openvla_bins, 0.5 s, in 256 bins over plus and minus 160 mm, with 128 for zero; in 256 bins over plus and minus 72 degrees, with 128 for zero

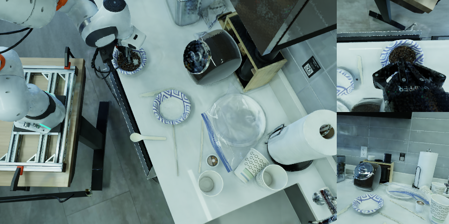R -175 -229 1150, -3 32 95, -33 -90 29, 7. Camera 1071, 0 -30 -95

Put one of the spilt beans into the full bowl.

128 127 128 128 128 128 1
